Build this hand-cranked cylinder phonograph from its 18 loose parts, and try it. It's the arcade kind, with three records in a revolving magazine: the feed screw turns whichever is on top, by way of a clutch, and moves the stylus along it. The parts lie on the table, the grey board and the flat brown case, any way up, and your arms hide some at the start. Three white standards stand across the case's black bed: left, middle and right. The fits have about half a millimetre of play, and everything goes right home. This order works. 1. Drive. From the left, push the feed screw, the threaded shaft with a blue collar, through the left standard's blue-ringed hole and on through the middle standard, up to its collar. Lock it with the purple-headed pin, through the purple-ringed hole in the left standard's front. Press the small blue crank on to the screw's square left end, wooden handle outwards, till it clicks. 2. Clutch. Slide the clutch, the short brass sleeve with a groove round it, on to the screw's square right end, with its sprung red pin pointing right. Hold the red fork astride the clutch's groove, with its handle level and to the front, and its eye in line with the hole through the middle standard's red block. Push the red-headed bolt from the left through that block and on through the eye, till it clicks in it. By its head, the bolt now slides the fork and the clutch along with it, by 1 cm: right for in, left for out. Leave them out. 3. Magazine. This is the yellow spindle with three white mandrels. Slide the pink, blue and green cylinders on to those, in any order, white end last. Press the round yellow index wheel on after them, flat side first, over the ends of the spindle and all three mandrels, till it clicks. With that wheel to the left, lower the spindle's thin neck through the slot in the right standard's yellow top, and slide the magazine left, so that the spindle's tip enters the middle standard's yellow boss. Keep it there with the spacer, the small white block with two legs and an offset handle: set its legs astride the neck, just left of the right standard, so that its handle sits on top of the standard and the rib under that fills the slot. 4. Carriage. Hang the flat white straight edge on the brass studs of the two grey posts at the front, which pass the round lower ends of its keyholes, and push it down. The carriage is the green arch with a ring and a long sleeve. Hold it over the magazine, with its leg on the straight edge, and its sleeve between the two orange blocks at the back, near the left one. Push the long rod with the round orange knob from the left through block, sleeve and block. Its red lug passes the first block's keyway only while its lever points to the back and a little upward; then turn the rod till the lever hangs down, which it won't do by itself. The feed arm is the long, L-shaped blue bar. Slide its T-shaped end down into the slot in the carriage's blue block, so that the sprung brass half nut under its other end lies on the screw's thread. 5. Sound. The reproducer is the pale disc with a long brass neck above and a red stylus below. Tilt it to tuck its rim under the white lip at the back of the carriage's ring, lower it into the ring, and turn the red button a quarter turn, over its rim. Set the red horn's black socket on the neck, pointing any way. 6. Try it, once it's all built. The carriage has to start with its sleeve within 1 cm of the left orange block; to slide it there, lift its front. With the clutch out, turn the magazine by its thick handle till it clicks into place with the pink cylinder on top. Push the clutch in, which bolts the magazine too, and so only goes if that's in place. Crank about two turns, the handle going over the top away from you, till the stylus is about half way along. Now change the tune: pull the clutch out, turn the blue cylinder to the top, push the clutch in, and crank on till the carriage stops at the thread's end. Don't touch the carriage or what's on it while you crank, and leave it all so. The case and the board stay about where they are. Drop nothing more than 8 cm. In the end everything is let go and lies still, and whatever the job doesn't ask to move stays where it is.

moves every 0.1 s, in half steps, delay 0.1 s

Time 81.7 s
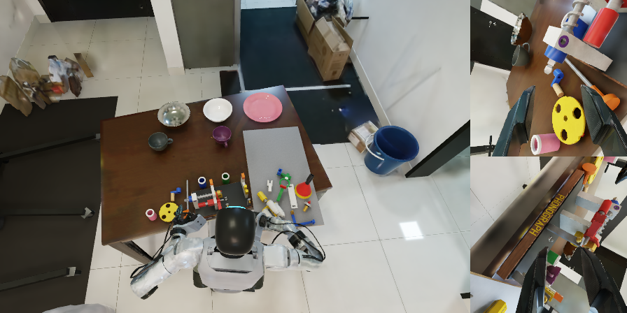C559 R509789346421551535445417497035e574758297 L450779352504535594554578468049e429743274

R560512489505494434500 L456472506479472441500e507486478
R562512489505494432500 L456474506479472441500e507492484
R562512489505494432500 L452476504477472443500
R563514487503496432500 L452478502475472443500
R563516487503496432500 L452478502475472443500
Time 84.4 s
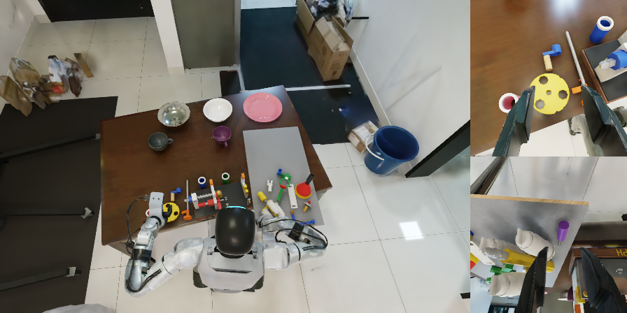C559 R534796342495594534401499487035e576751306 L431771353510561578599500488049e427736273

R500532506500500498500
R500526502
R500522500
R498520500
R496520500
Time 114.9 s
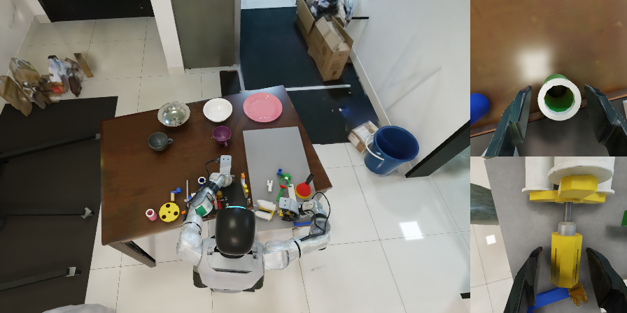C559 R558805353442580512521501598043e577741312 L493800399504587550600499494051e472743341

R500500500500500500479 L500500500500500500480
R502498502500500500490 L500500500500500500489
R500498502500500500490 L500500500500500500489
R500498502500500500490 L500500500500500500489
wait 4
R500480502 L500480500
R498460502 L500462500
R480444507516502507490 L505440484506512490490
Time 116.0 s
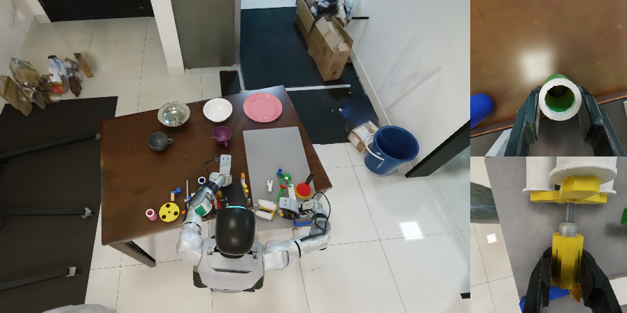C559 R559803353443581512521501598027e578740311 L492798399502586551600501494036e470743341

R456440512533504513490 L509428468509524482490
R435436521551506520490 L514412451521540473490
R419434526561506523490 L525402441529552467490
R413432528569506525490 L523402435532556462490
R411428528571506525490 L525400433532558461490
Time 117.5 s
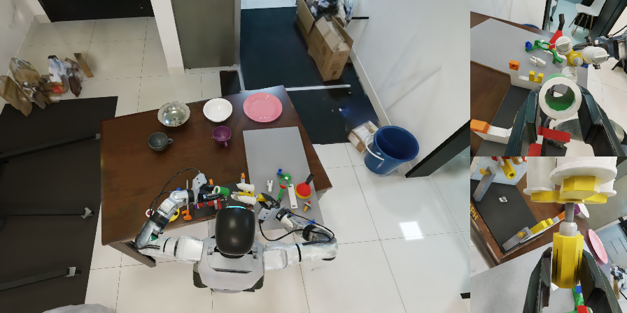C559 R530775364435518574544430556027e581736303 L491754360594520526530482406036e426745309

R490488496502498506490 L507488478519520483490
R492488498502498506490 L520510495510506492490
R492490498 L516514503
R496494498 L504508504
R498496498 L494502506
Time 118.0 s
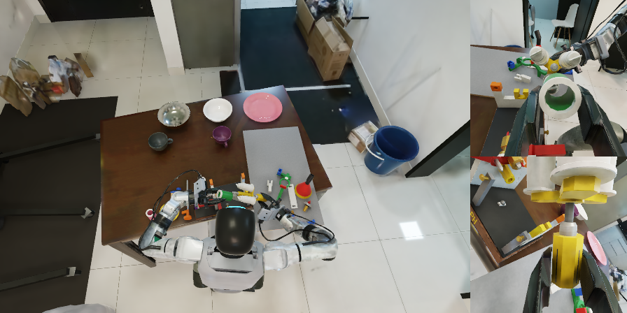C559 R529774364434516574545430555027e581737303 L494752355599509513514490401036e428749308

L492500506
L492498504
L492498504
L494498504
L496496504
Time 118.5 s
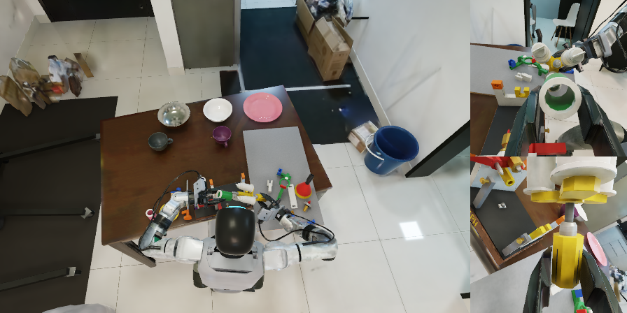C559 R529773363434516573545430555027e581737303 L494753356599509514515490402036e428749308

hold
hold
hold
hold
hold
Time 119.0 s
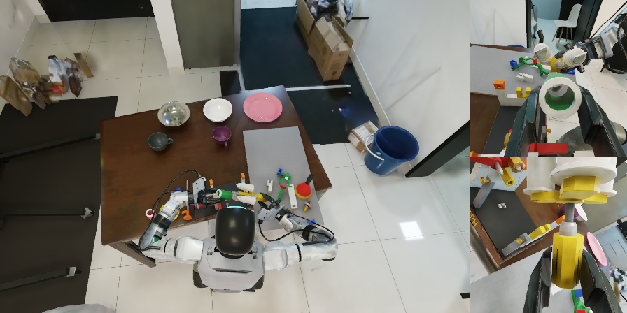C559 R529773363434516573545430555027e581737303 L494753356599508515516490402036e428749308

L504504500
L508508502
L510512504
L512516503
L514516503
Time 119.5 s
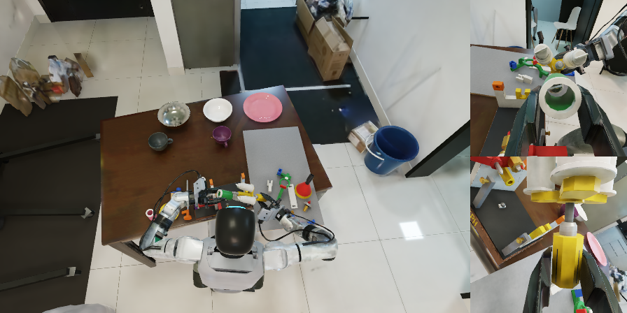C559 R529773363434516573545430555027e581737303 L495753357599507515516489402036e429751308

L518516501
L520516501
L520516501
L520516501
L518516501
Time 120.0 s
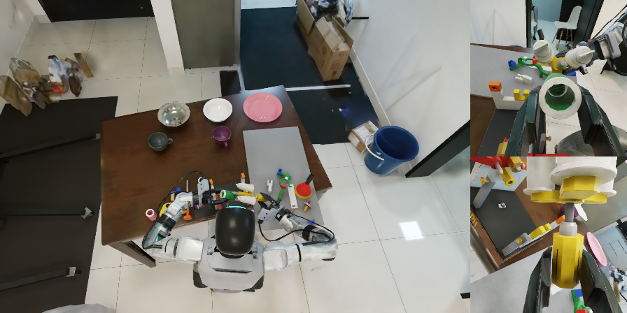C559 R529773363434516573545430555027e581737303 L498756357599507516516489402036e431753309

L520516501
L520516499
L520516499
L520514499
L522514501
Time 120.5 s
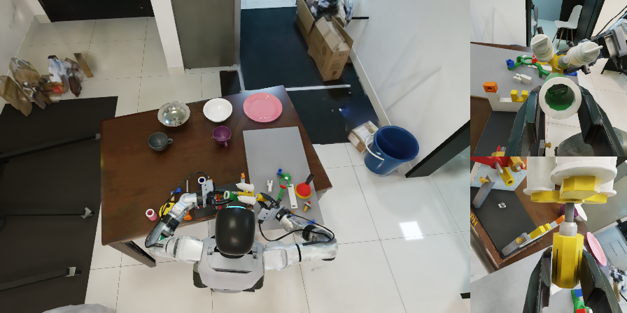C559 R529773363434516573545430555027e581736303 L502759358598507516516489402036e433755310

L522514499
L520514499
L520514499
L522514501
L520512499
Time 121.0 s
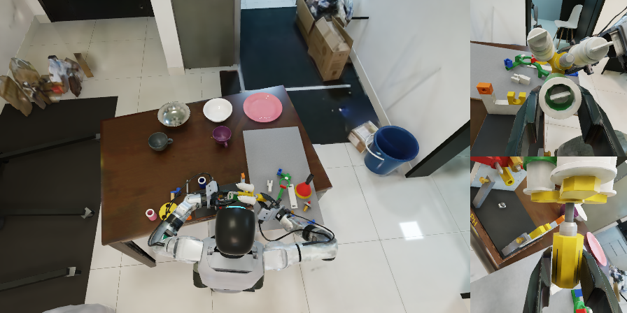C559 R529773363434516573545430555027e581736303 L505762358598507516517488402036e436757311

L516508499
L516508499502500504490
L518510499
L516508497
R496498498 L512506497
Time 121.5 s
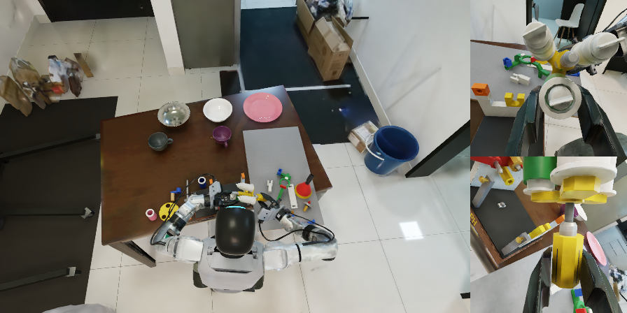C559 R529773363434516574545430555027e581736303 L508763358598508517517488402036e437758312

R492496498502498502490 L508506496500504502490
R494496498 L506504496
R496496500 L506502496
R496496500 L506502498
R496496500 L506502498
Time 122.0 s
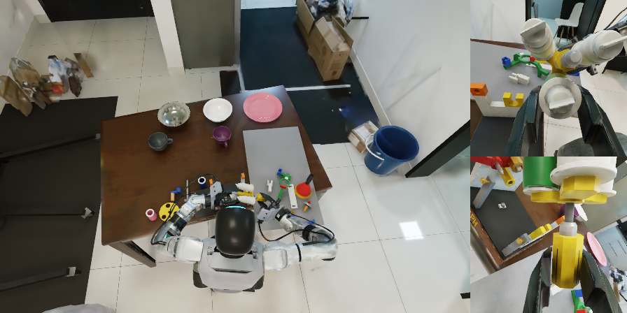C559 R529773363434516573545430555027e581737303 L509764358598508516517488402036e438758312

R496496500 L504502496
R496496500 L504500496
R496496500 L504500498
R496496498 L504500496
R496496498
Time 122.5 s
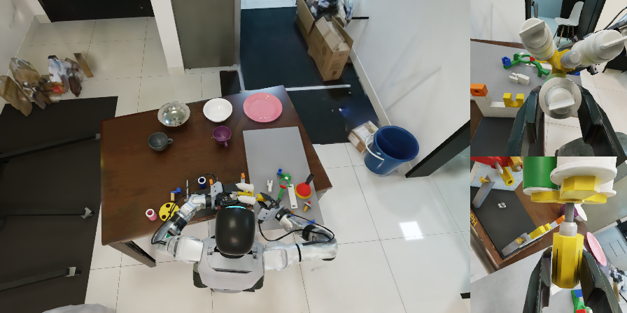C559 R529773363434515574545430555027e581737303 L509764358598509516517489402036e438758313

R496496498
R496498498
R498500498500500500490 L502500498
R502502500 L500498498
L500500498500500500517
L502500498500500500517
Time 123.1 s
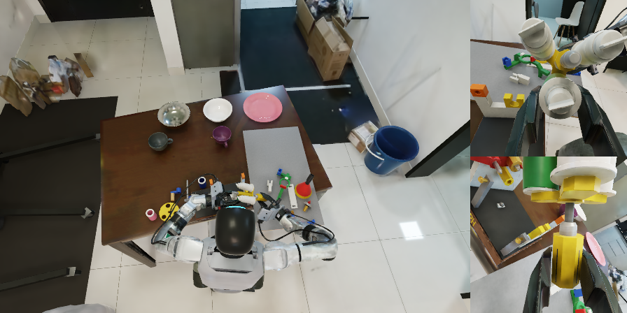C559 R529773363434515574545430555027e581737303 L509764358598509516517489402038e438758313

R504504502 L500498500500500500511
R510508504498504494490
R510508504498504494490 L496500502
R508506502 L496498502
R504502502 L498498502
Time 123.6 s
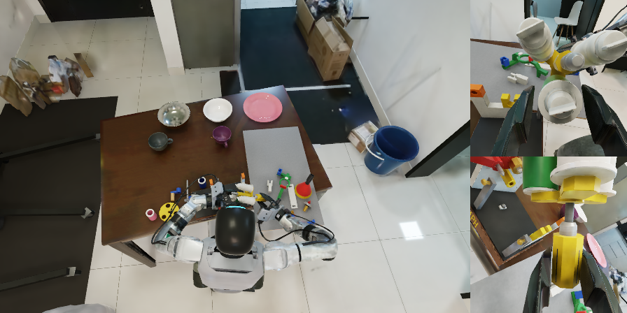C559 R529773363433515573545430555027e581737303 L510764358598509515516488402051e438758313

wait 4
L482498499
L466498496
L444496503498496504507
L432492511496494510507
L422502538491486524500
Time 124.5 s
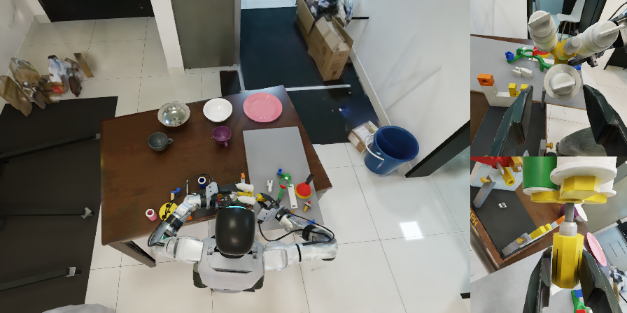C559 R529773363434516573545430555027e581737303 L504765358598511517518489402054e435757311

L416516556488478535500
L413532570484474543500
L409542574482470545500
L407552576482470547500
L405564572482470549500
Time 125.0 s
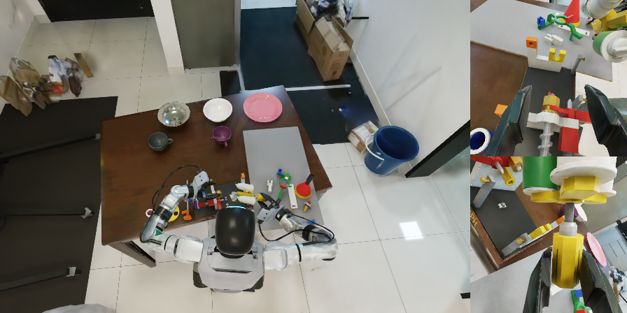C559 R529773363434516573545430555027e581737303 L485769371587541529536490407057e429746315

L405572568484472547500
L407574562484472545500
L416570554486474541500
L428564545486478535500
L442554535489484529500
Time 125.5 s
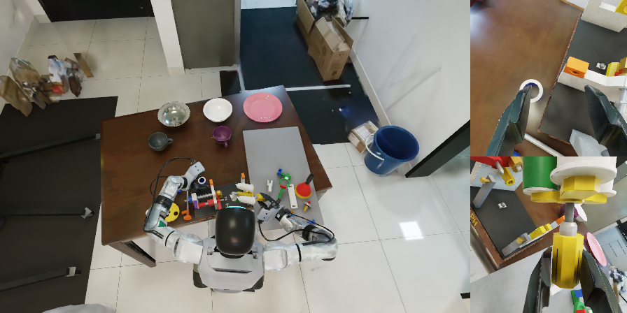C559 R529773363434516573545430555027e581737303 L468782385563568537554496416057e432742323

L451546526491488522500
L469528513497492514500
L482514507498496506500
L490502504
L492502502
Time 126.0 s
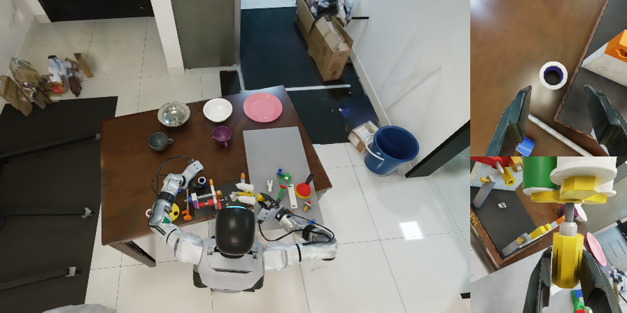C559 R529773363434516573545430555027e581737303 L462789388553576537560498420057e435743327

L494500502
L496498504
L496500504
hold
hold
hold
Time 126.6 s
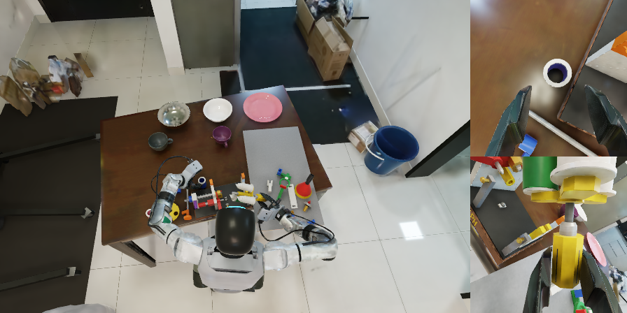C559 R529773363434516573545430555027e581737303 L461789389552577538560499420057e436743328

hold
L506512504
L512524507500498502500
L513530511
L507528512
L504524510
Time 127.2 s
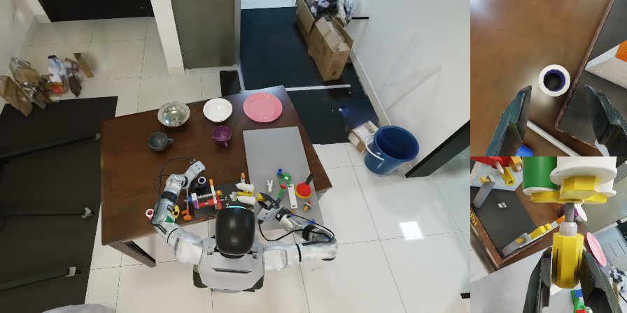C559 R529773363434516573545430555027e581737303 L464793390552577537560498420057e438744329

L502520508502496502500
L502518506
L504516506
L502516506
L502516506
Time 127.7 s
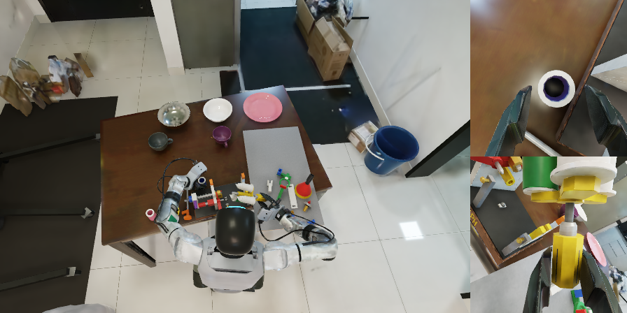C559 R529773363434516573545430555027e581737303 L465797391551577539561499421057e441746330

L502512504
L500506502
hold
hold
hold
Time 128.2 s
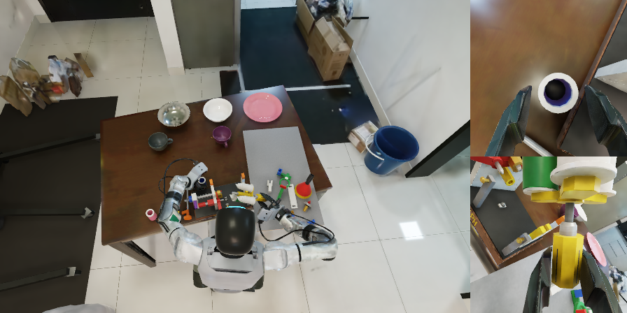C559 R529773363434516573545430555027e581737303 L466798392551577539562499421057e443747331

L500502500500500500466
L500502500500500500466
L500500500500500500480
L500500500500500500489
L500500500500500500489
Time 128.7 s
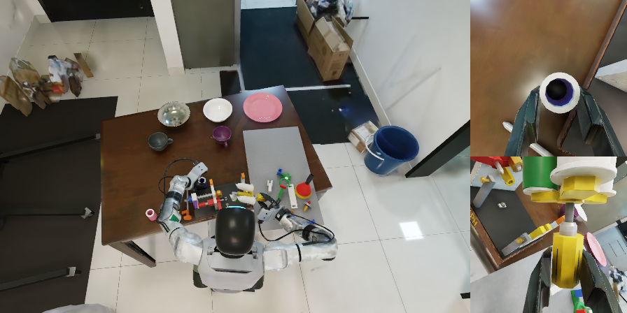C559 R529773363434516573545430555027e581737303 L466799392551577539562499421035e442747331

L500500500500500500489
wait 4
L500482500
L500462500
L495438486499500488490
L489424474499496476490
L494406456500494458490
L509392444499492444490
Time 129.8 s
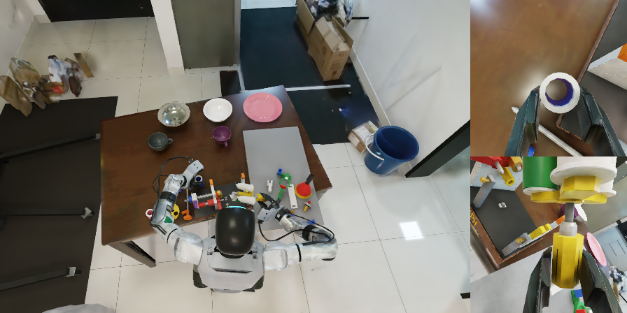C559 R529773363434516573545430555027e581737303 L462789389554574540563496423035e436744327

L529380439501492436490
L545370442503492434490
L560372447503490436490
L566372451505490438490
L576378451505492442490
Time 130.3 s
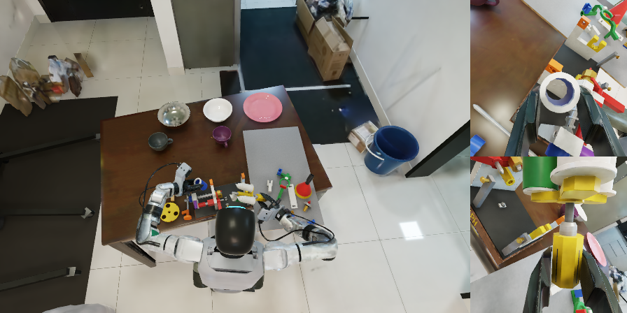C559 R529773363434516573545430555027e581737303 L468767376576546545562467429035e427743313

L578384452504492446490
L586394454502492450490e519548481
L586404456500492452490e530556493
L582430462500494464490
L577452470501496472490
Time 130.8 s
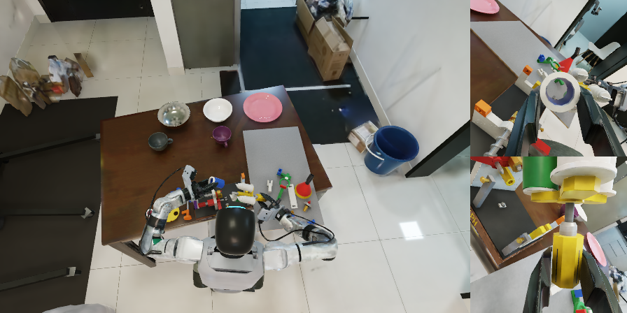C559 R529773363434516573545430555027e581737303 L486746367584514552550446432035e429751308

L563482483499498484490
L552508492498500492490
L528516497
L510512500
L502504498
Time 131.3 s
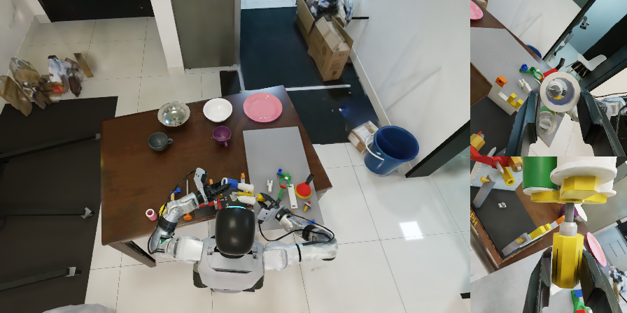C559 R529773363434516573545430555027e581737303 L498743365585506553546442433035e435757310

hold
hold
hold
hold
hold
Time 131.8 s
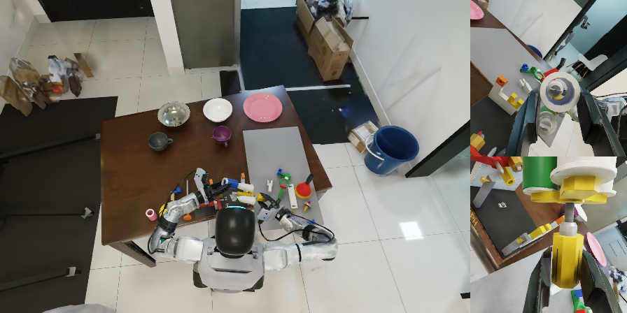C559 R529773363434516573545430555027e581737303 L498743365585506553546442433035e435757310

hold
hold
hold
L502504500
L506506500
L508508500
